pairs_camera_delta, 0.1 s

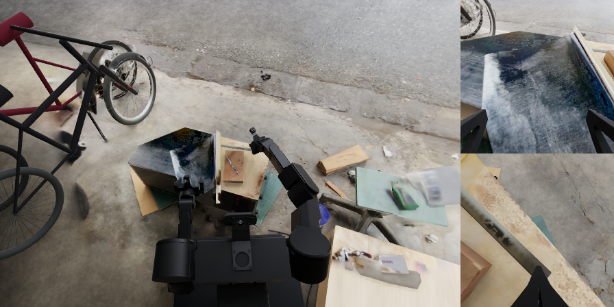R 133 -45 1409, -30 -1 95, 85 -46 27, 0. L -205 134 1264, -1 -62 78, 100 -2 0, 99. Camera 1225, -1 -52 -85

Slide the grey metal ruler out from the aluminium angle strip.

R: position x=-1 y=+7 z=+10 rotation rx=+0.1 ry=-0.3 rz=-0.2 | L: grip=-1
